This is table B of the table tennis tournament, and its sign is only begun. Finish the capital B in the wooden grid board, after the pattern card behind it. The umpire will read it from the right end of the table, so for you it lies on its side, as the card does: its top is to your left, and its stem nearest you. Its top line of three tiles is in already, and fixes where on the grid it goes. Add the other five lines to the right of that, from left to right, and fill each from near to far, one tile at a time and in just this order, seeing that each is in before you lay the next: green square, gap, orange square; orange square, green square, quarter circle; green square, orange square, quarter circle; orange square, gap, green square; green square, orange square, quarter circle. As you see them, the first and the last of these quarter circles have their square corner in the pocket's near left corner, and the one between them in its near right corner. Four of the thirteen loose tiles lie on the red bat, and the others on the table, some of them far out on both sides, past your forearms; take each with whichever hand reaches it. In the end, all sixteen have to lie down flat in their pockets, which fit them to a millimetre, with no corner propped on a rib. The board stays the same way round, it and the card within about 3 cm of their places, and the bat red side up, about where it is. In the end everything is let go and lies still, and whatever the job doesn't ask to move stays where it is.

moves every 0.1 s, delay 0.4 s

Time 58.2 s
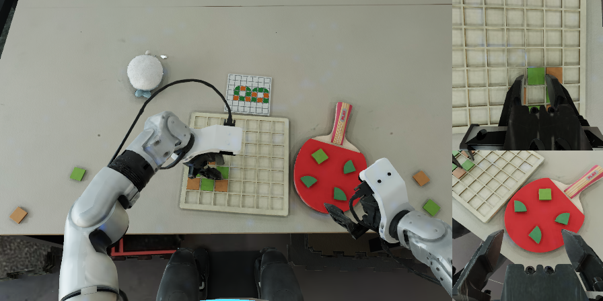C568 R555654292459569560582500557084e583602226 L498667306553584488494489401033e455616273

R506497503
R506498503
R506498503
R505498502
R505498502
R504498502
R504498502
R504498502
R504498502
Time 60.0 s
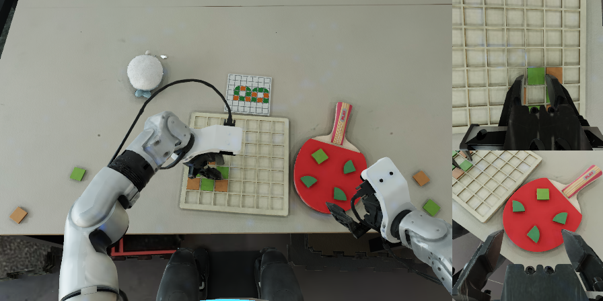C568 R556654292460569560583499556084e583602226 L498667306553584488494489401033e455616273

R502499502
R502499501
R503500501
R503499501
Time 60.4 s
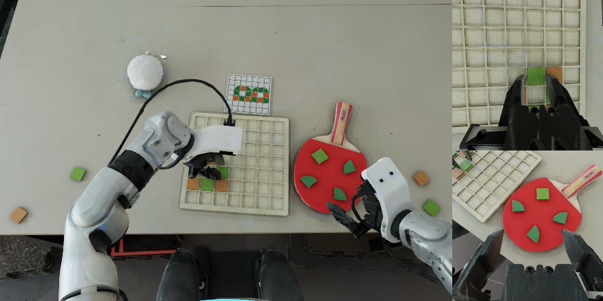C568 R556654292460569560583499556084e583602226 L498667306553584488494489401033e455616273

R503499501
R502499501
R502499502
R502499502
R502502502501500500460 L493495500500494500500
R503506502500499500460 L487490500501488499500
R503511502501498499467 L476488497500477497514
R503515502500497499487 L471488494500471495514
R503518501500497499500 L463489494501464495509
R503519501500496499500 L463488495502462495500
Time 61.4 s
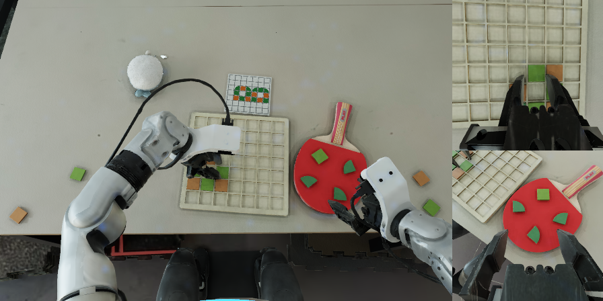C568 R556654293459569560583500556061e583602227 L495666306552585491498490400033e452616272

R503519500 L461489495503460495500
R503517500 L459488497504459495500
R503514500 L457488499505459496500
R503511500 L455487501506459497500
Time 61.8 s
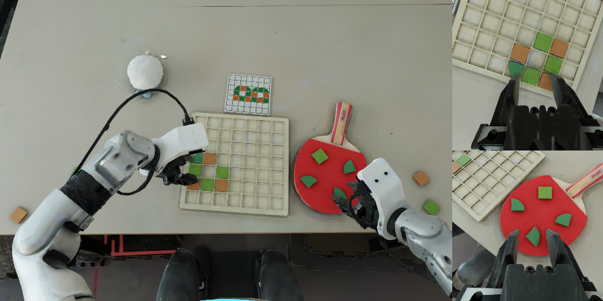C568 R556659294457568559580499560039e583606228 L482664304553584513535492407046e437616263

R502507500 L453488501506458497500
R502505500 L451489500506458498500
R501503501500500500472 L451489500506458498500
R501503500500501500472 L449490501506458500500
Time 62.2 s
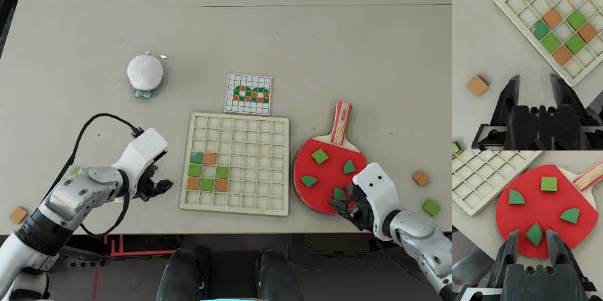C568 R556664294456569558579499561039e583611228 L467664302541582539575494435046e428619249

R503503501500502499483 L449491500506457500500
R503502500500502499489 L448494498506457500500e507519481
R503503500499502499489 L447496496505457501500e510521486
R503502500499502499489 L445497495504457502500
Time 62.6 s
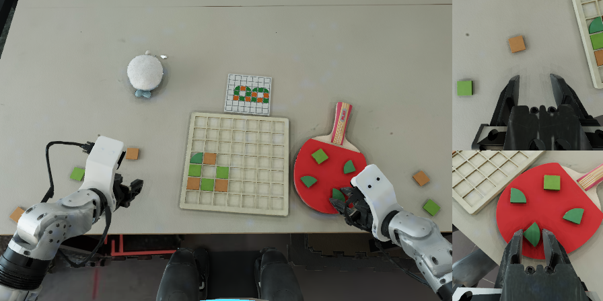C568 R556665293454568557578500563026e582612228 L450663300515580558598497479046e425623237

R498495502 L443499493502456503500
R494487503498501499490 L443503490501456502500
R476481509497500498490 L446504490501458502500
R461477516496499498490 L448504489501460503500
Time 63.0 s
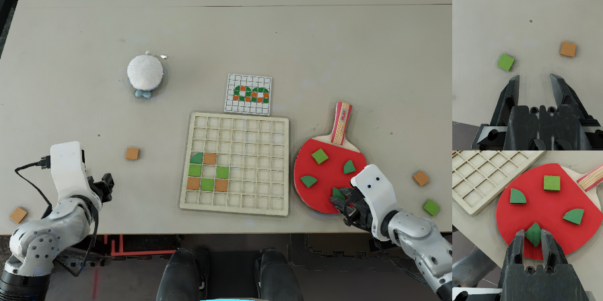C568 R555665294454568557578500563023e582612229 L434661301483576563596498528046e428629231

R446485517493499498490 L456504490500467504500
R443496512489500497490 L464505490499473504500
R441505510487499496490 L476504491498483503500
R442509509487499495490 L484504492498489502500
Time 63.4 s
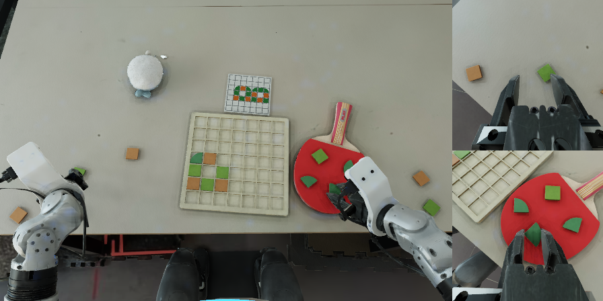C568 R551660296456570557578499563023e582611233 L417661300453574549571499570046e431633233

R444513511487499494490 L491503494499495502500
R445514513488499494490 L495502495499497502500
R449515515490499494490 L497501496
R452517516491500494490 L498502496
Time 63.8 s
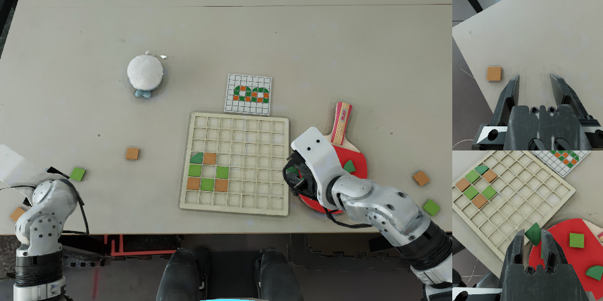C568 R528655304455574551576502564023e575618250 L406662299440573533549500587046e433635238

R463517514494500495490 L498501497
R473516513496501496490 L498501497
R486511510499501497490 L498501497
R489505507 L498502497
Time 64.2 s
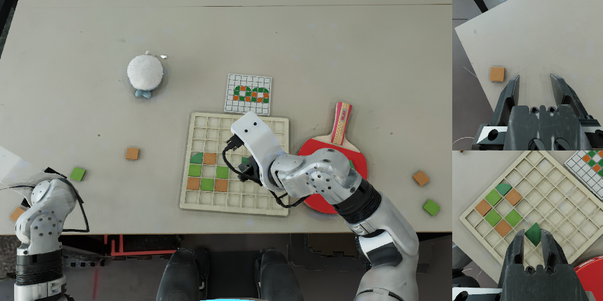C568 R507658308458581540575506566023e558623266 L405662298438572531546501589046e434635238

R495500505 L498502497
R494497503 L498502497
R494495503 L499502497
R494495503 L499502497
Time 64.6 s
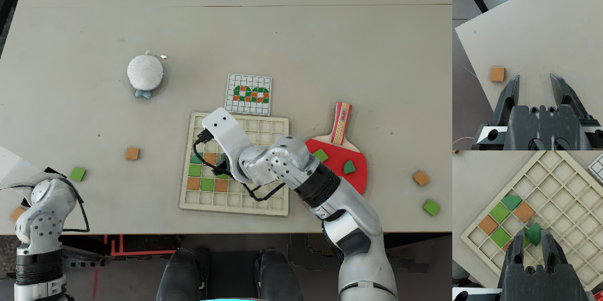C568 R498664311462586536576506565023e547623272 L405662298438572531546501589046e434635238

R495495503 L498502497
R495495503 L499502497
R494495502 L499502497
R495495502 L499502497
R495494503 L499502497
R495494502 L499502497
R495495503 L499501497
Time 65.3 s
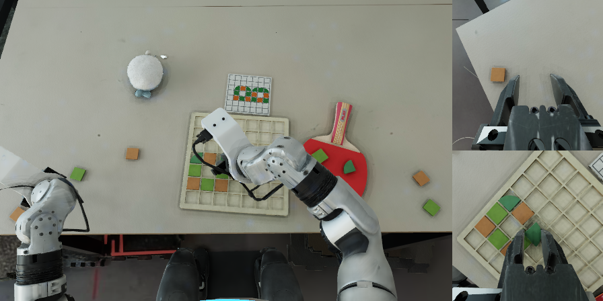C568 R498665311463586536576506565023e546623272 L405662298438572531545501589046e434635238

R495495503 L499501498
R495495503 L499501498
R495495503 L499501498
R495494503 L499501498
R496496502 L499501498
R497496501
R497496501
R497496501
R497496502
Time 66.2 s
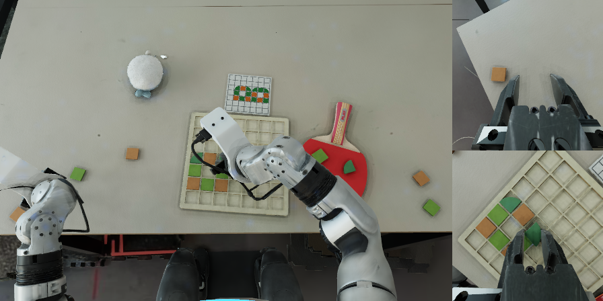C568 R498664311463586536576505565023e546623272 L405662298438572530545502589046e434635238

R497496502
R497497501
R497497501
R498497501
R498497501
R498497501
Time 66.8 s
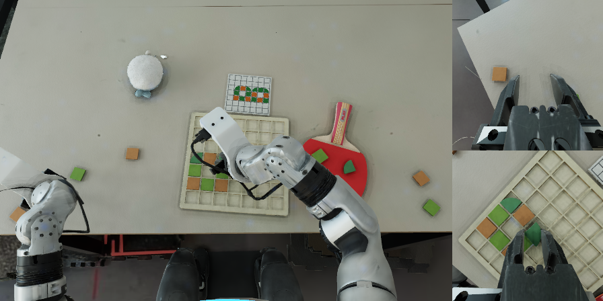C568 R497664312463585536575505565023e546623272 L405663297437572530545502589046e434635238

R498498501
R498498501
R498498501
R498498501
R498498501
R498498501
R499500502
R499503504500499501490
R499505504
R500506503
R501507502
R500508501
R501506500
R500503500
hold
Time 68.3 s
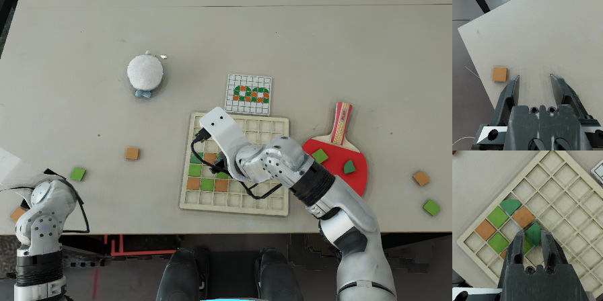C568 R497665312461585536575506566023e546622272 L405662297437572530545502589046e434635238

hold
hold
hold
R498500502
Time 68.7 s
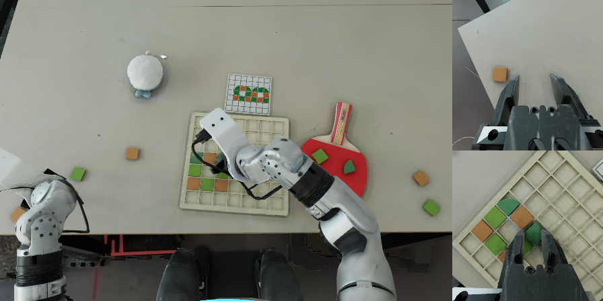C568 R497667313462585536575506566023e546623272 L405662297437572530545502589046e434635238

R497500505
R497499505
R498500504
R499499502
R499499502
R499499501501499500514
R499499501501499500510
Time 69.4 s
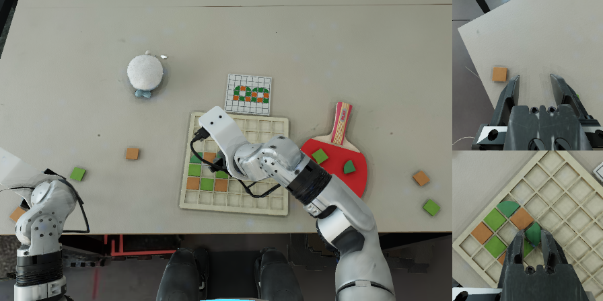C568 R497667314462585536575506566023e545622273 L405662297437572530545502589046e434635238

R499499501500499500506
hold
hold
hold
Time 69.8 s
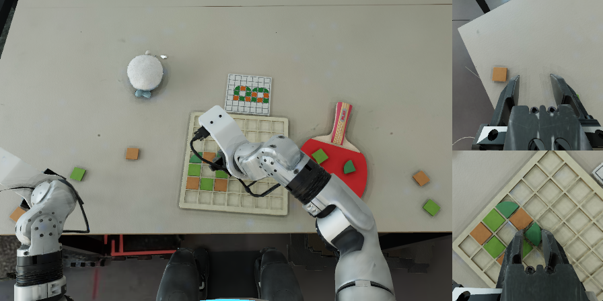C568 R496667314461585536575506566029e545622273 L405662297437572530545502589046e434635238

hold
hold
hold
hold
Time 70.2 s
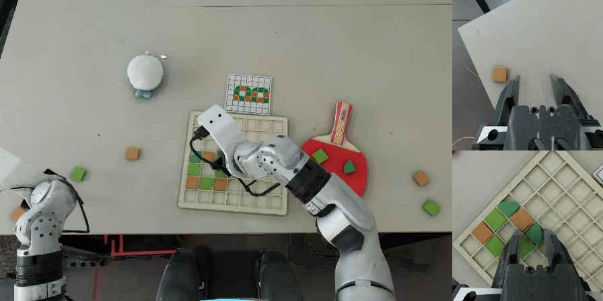C568 R496667314461585535574507567032e545622273 L405662297437572530545502589046e434635238

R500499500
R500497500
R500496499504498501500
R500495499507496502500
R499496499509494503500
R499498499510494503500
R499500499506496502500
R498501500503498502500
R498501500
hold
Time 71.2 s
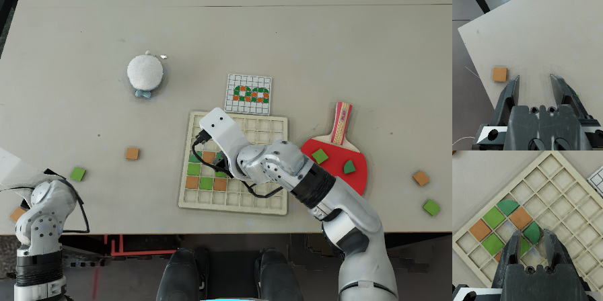C568 R497666314459582540572502570032e547623272 L405662297437572530545502589046e434635238

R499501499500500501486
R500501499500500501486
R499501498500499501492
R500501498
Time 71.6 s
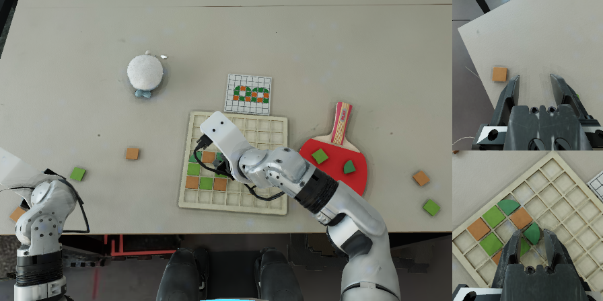C568 R497666314457580542570500572032e549623271 L405662297437572530545502589046e434635238

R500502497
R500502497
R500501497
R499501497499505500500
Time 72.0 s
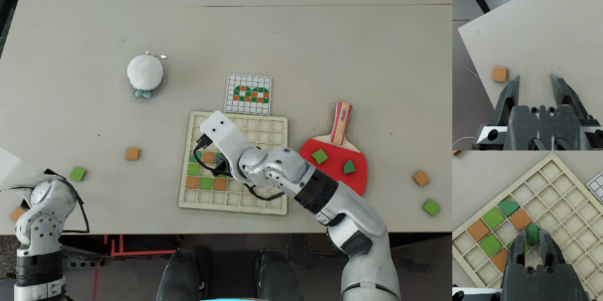C568 R497666315456579543570499572019e549624271 L405662297437572530545502589046e434635238

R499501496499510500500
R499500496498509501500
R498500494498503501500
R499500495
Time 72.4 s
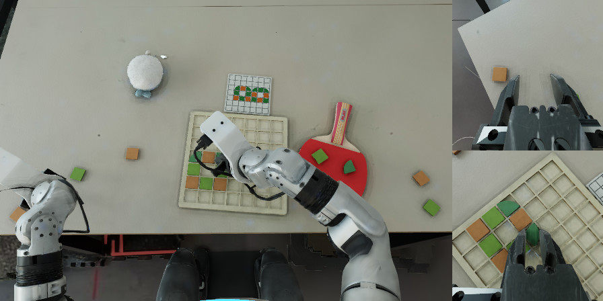C568 R497666315456579544570499572019e549624271 L405662297437572530545502589046e434635238

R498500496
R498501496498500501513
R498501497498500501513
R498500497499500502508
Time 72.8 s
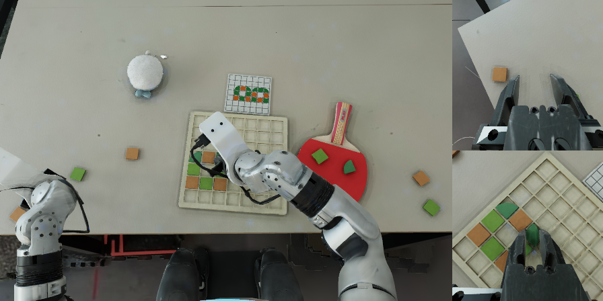C568 R496666314461579547575498566019e547626270 L405662297437572530545502589046e434635238

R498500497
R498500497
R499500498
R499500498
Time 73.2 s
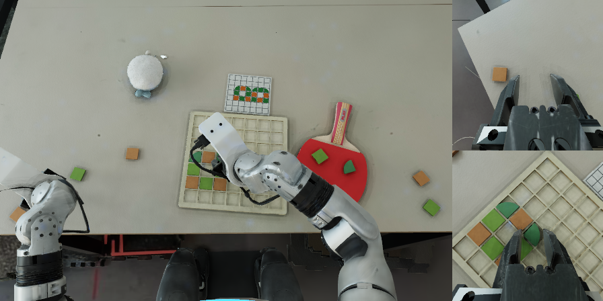C568 R496666314461579547575498566031e547626270 L405662297437572530545502589046e434635238

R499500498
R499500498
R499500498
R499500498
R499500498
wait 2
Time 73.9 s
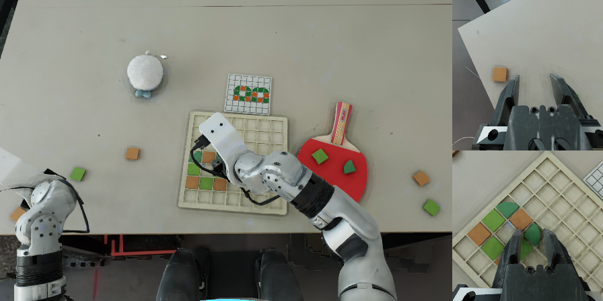C568 R496666314461579547576499565031e547626269 L405662297437572530545502589046e434635238

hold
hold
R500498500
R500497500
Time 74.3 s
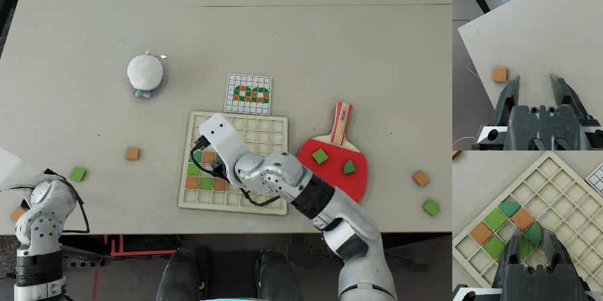C568 R496667314460579546575500566031e548626269 L405662297437572530545502589046e434635238

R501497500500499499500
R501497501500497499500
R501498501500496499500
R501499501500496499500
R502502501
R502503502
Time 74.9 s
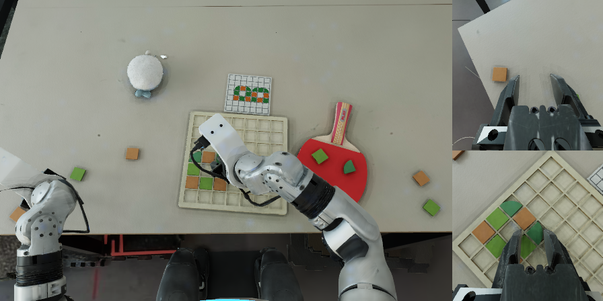C568 R496666313459579545575501566031e548626269 L405662297437572530545502589046e434635238

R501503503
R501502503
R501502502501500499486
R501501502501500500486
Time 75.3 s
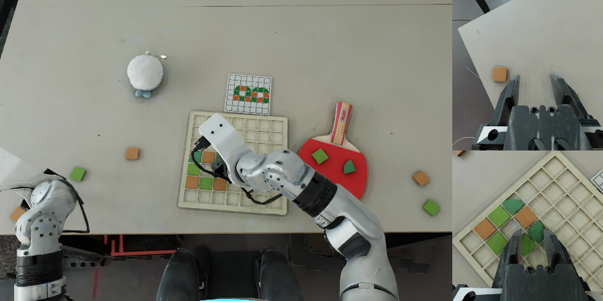C568 R496666312457580543572502569031e548625270 L405662297437572530545502589046e434635238

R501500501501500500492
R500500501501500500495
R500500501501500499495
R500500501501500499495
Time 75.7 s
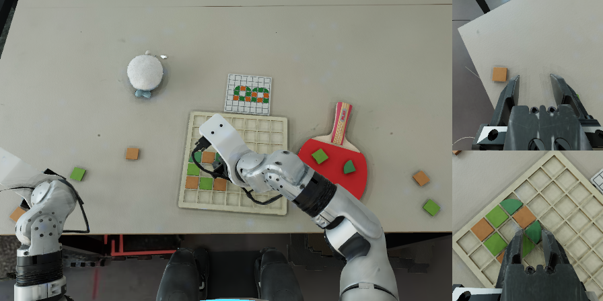C568 R496667313458580543572501569025e548625270 L405662297437572530545502589046e434635238

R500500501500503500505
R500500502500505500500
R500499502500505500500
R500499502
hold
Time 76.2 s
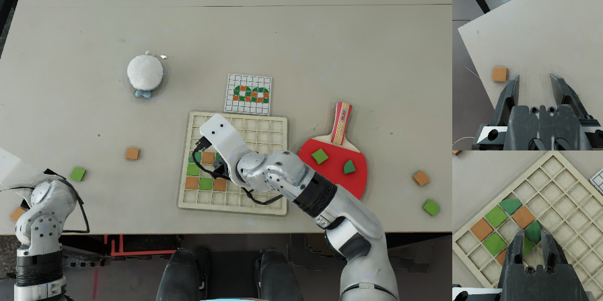C568 R496667313457579543572501569023e548625270 L405662297437572530545502589046e434635238

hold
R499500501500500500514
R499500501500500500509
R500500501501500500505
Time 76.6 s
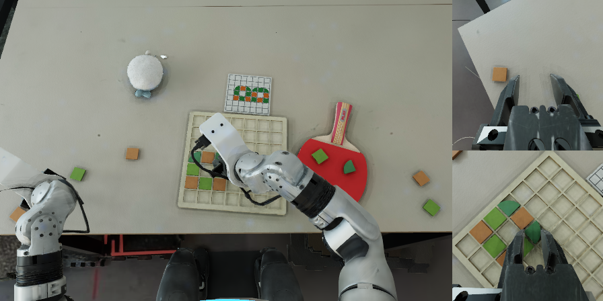C568 R496666313459579545575501566023e548626269 L405662297437572530545502589046e434635238

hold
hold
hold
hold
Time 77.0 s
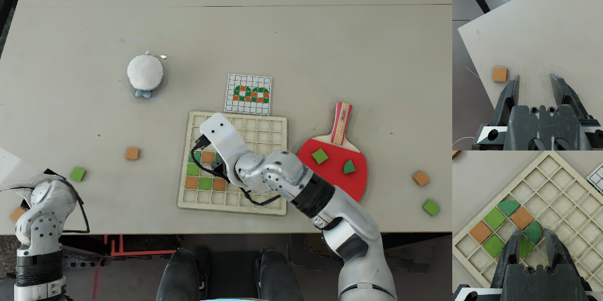C568 R496667313459579545575501566033e548626269 L405662297437572530545502589046e434635238

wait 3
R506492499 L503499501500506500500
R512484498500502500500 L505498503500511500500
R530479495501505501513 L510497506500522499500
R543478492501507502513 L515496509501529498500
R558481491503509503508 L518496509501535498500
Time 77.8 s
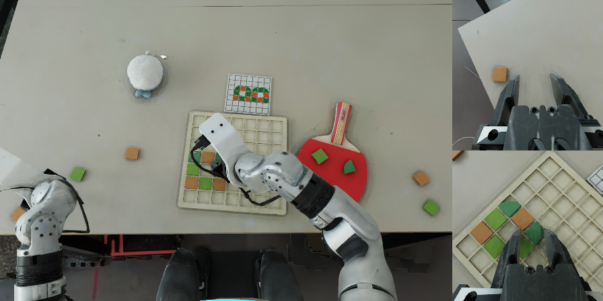C568 R496666314459579546575500566033e549626269 L404662297437572530546502589046e433635237

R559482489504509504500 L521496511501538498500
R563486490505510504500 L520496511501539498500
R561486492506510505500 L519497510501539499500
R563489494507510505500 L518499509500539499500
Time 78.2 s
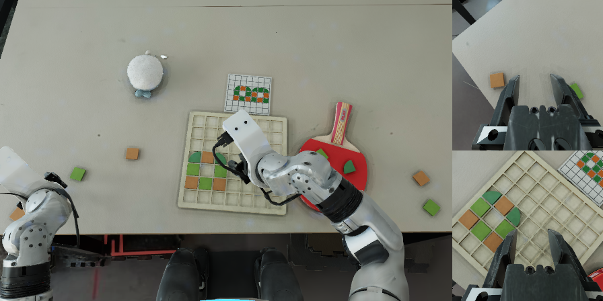C568 R509661313463578550580499560045e557625265 L407662298446572545567504574046e430631233

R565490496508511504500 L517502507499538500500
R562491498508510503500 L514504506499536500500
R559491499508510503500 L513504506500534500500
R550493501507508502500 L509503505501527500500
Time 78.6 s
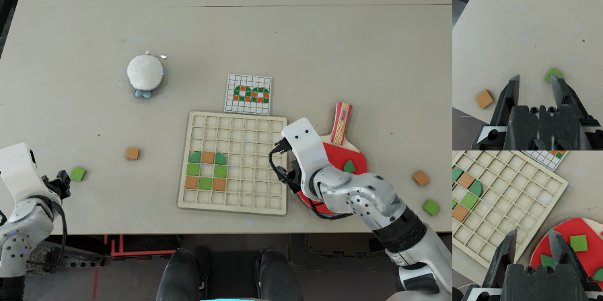C568 R533659308469576556587500549045e573621252 L414661302475572565594501535046e424623229

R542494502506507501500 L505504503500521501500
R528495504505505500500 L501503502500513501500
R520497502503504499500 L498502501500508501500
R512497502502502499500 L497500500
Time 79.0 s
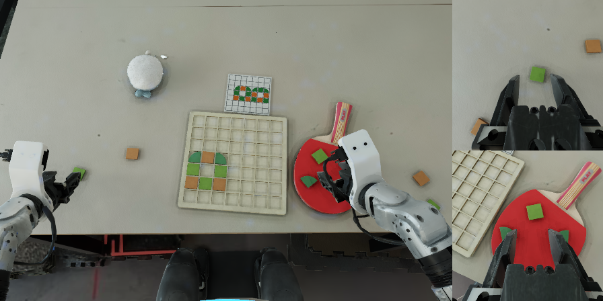C568 R554659305473572563593501538045e581615238 L420662303506572569600499492046e422617230

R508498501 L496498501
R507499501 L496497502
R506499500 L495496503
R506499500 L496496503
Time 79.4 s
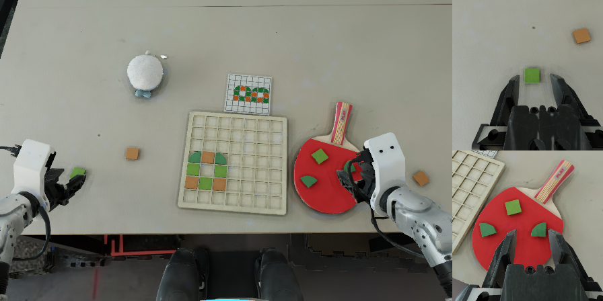C568 R562659306475569568594501534045e582614234 L422663304518573566597499475046e422617233

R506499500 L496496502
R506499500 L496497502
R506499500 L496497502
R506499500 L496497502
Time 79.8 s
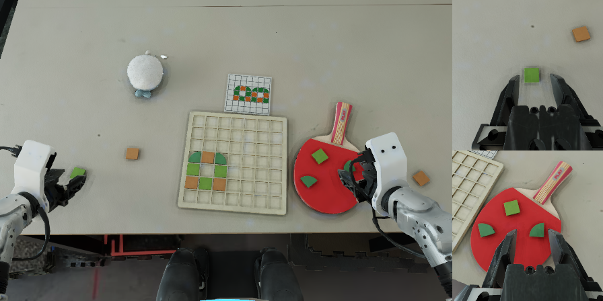C568 R562658306475569568594501534045e582614234 L422663304519573566596499474046e422617233

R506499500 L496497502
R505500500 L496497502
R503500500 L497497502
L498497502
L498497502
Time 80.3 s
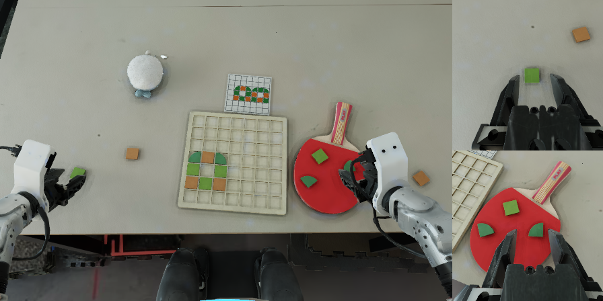C568 R563658306476569568594500533045e582613234 L422663304519573566597499474046e422617233

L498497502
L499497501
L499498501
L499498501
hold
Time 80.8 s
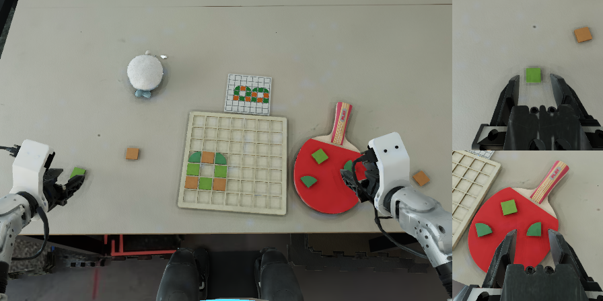C568 R563658306476569569594500533045e582613234 L422663304518572566597499474046e422617233

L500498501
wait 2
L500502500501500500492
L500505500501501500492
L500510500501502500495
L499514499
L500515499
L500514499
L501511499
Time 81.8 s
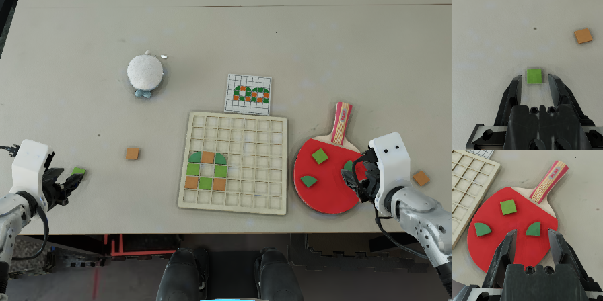C568 R564658306476569569595500533045e582613234 L421663304518571568597500474040e422617233

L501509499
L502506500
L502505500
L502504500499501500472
